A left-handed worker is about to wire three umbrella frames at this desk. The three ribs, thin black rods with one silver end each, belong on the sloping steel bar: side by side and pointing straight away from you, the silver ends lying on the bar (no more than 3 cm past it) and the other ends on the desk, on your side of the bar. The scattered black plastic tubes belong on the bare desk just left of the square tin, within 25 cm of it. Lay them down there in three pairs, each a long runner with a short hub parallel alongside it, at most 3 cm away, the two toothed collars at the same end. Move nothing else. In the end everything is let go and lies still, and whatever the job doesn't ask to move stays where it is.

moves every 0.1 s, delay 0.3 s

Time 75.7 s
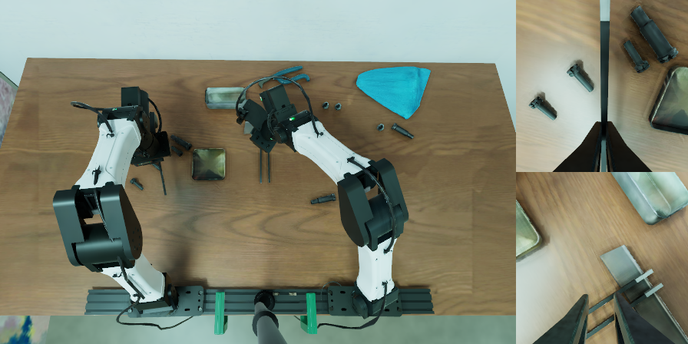C570 R507708354462585536553488584020 L439705331498600510597499523004

R540481501503495501500 L528482516508502501497
R540481502503495501500 L529481517508502501497
R540481501502496501500 L530481519508502501497
R540482502503496501500 L530482521508501501497
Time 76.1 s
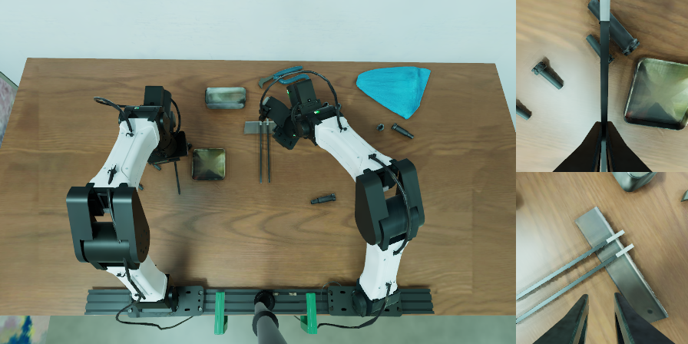C570 R522708355464587535553488584020 L449705332499600510598499518004

R539482502503496502500 L530485520507501501497
R539482501503496502500 L530488518506501501497
R539482501503496502500 L530488517506501501497
R539481502503496502500 L531487518506501500497
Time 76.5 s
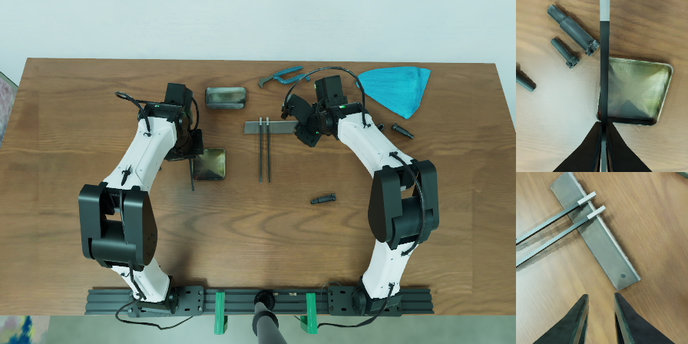C570 R537708357465588533553489584020 L460703334500599513599498513004

R538480503504497502500 L531487518506501500497
R538478507505497502500 L531488518506500500497
R538478509506497503500 L532488517506500500497
R539477511507497503500 L532487517506500500497
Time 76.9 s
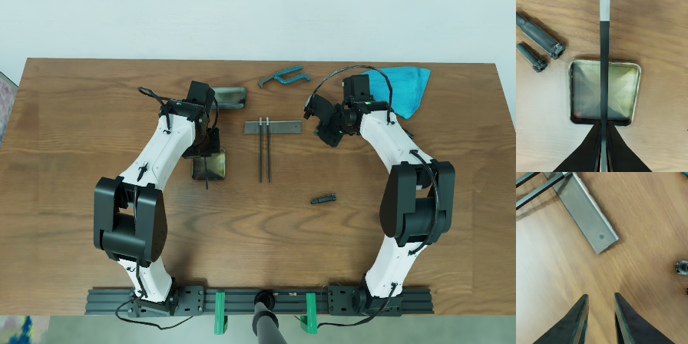C570 R552709356466589531554492584020 L470703336501599513600498509004

R539480511506497503500 L532487518506500500497
R539484510505496503500 L533487518506500499497
R538488511505496503500 L533488518506500499497
R539493510504497503500 L533488517506500499497
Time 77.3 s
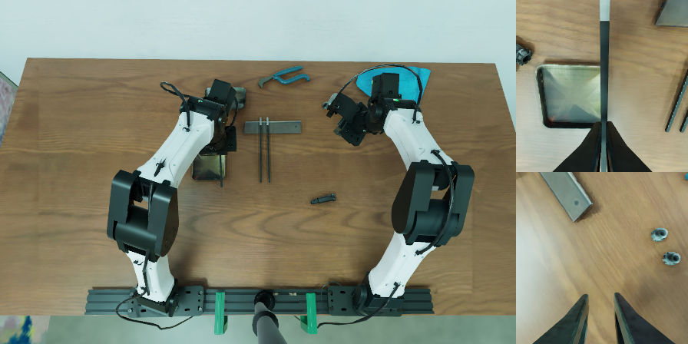C570 R566706357466588533555491583020 L481703338502599514600498505004

R540494509504497503500 L534487517506499499497
R539493509504497503500 L534487516506499499497
R540492509505496503500 L534488517506499499497
R540491509506496503500 L534490516506499499497
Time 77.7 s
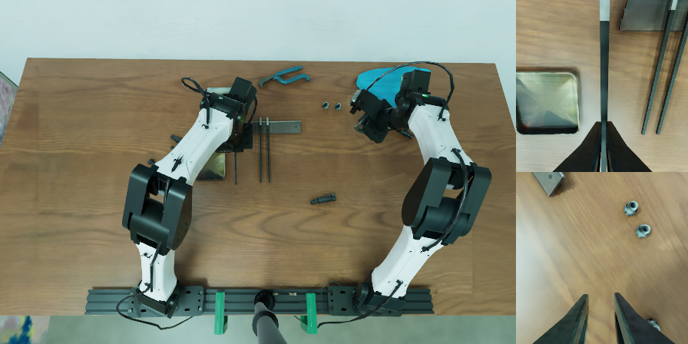C570 R581705358465587534556491582020 L491703340503599514600497502004

R540492510506496503500 L534491516506499499497
R540494509506497504500 L533494516505498499497
R540497509506497504500 L534496516505498499497
R540498508505497504500 L533497516505498499497
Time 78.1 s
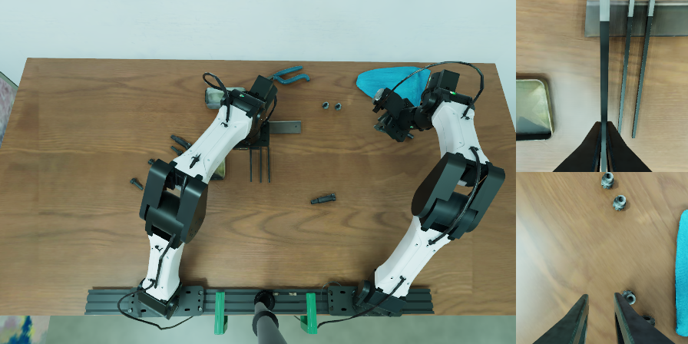C570 R595705359464587535556491582020 L502704342504599514600496501004

R539503509505496504500 L532501514504498500497
R538507509506496504500 L530503514504498500497
R530515508505496504500 L525508513503498500497
R522518506504496504500 L519510512503498501497
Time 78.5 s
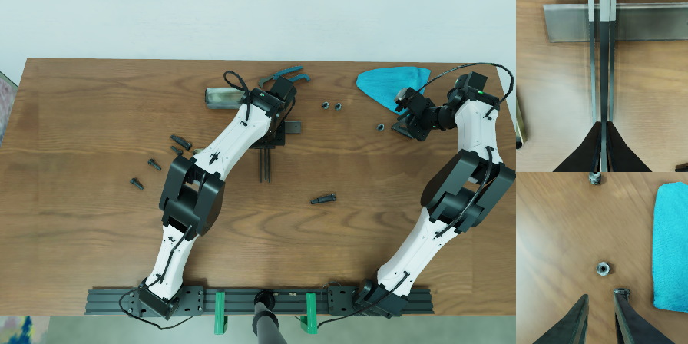C570 R610706361462585536557491582020 L512707344503599514600497500004

R513515505503497504500 L513506511503498501497
R506505505503497503500 L509505510503498501497
R503496504504498503500 L507504510504498500497
R501492505504498502500 L505504510504498500497
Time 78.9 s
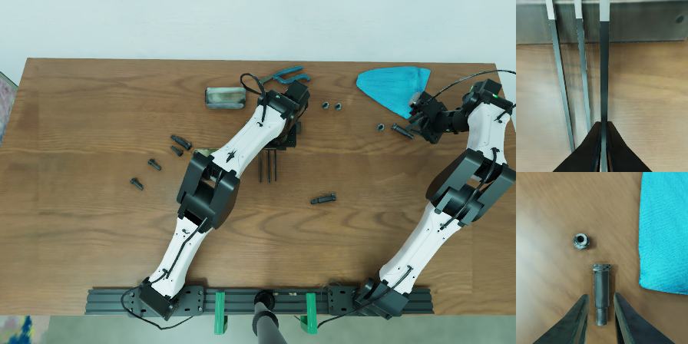C570 R618713362460584536556492582020 L517713344502599511600498500004

R501492504504499502500 L505501510504499500497
R501493503503499502500 L505502508504499500497
R501494502503499502500 L505502509504499500497
R501495502503500502500 L505502509504499500497
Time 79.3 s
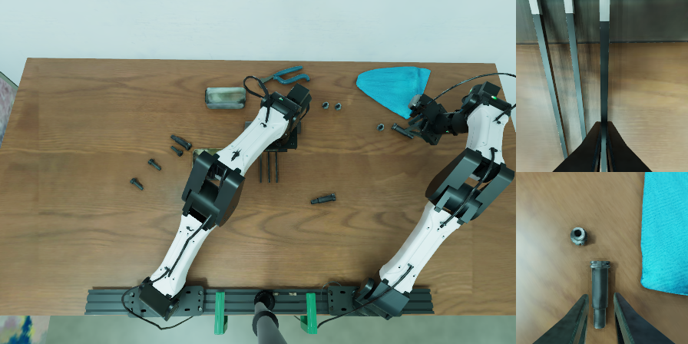C570 R619715362458584536555492583020 L518717345501600509600499501004

R501498501 L504504507503499501497
L504502508503499501497
L505500509504499500497
L505498509505499500497
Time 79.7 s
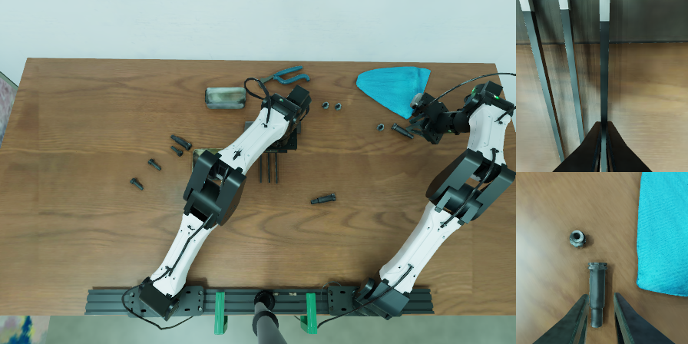C570 R619714363457582537555491583020 L518720345500600508600500501004

L506498509504499500497
L505498508504499500497
L505497508504499500497
L505497507504499500497
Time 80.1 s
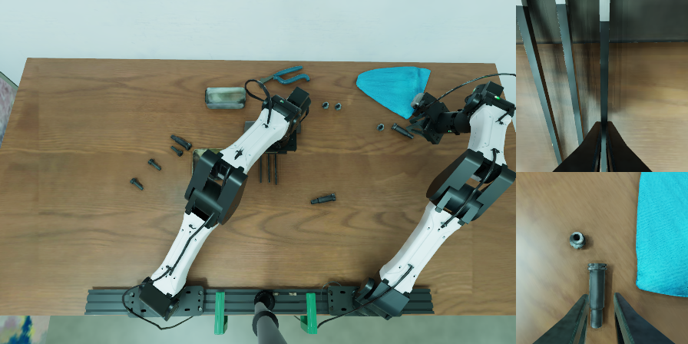C570 R619713363456582538555491583020 L518721345499600508600501501004

L505497507504499500497
L505497507504499500497
L504496507503499499497
L503496505
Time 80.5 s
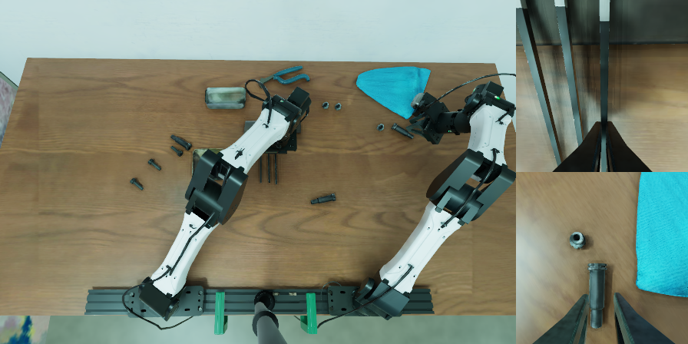C570 R619713363456582538555491583020 L518721345499600509600501501004

L502496504
L502496503
L501497502
L500498501
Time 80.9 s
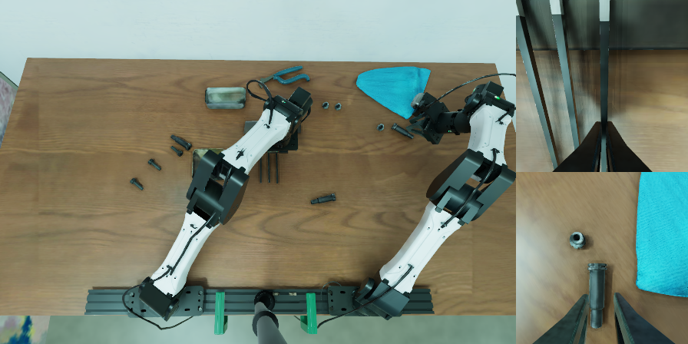C570 R619713363456582538555491583020 L519721346499599510600501502004

hold
hold
hold
L500499500500500500523
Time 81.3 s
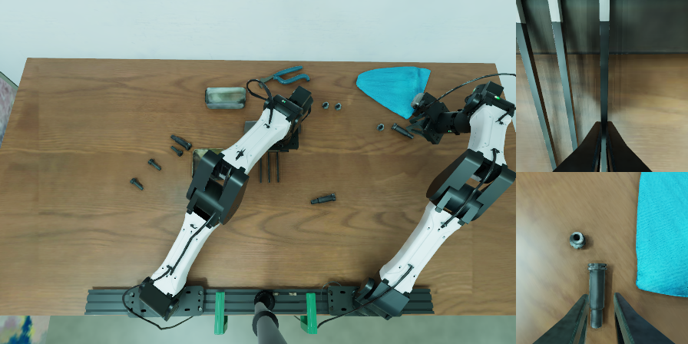C570 R619713363456582538555491583020 L519721347499599511600500502004

L500499500500500500523
L500499500500500500515
hold
hold
hold
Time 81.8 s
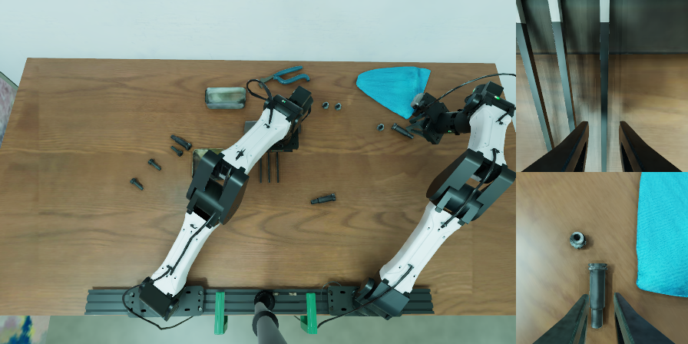C570 R619714363456582538555491583020 L519721347499599511600500502026

L500495500
L500491500501500499500
L500483501503500499500
L500476500503500498500
L502464498505503497500
L505452495506505496500
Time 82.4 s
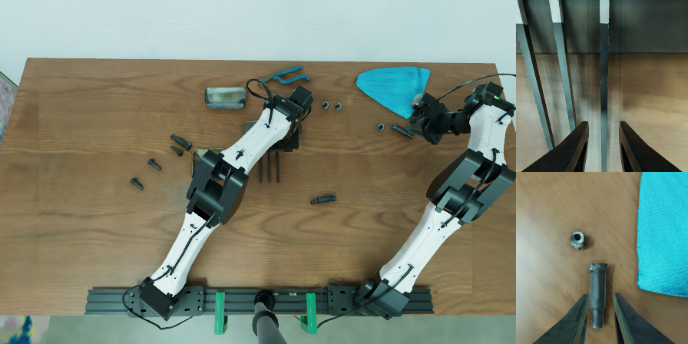C570 R619714363456582538555491583020 L519720347499599511600500502026

L511451487506513497500
L516459479504520499500
L519474473501526501500
L518484470500528502500
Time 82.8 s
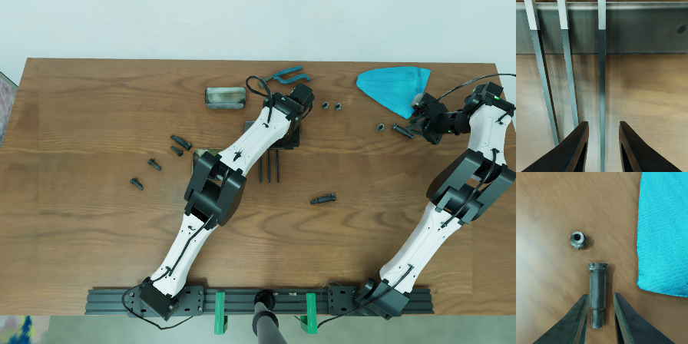C570 R619714363456582538555491583020 L520712347502599516600498500026

L517488470499528503500
L517486471499529502500
L518485472500529501500
L519484472500529500500
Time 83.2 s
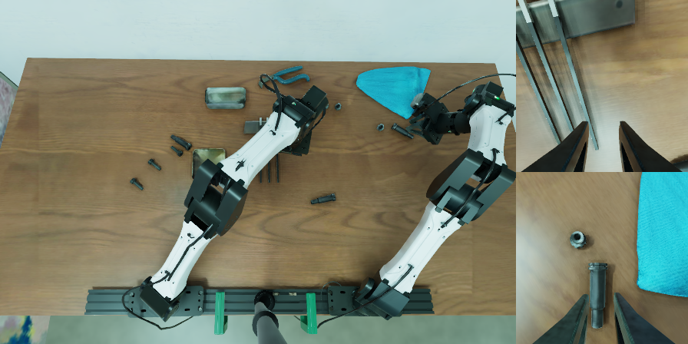C570 R619714363456582538555491583020 L527709339503599515597501476026

L518485472500529500500
L519486471499529500500
L518487471499529501500
L518488470498530501500
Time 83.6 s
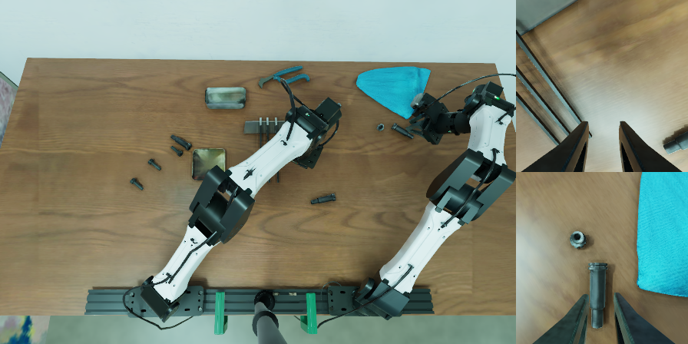C570 R619714363456582538555491583020 L533708332504599514587504451026

L520489472499530500500
L521490473499530499500
L522492474499529499500
L522495473498529500500
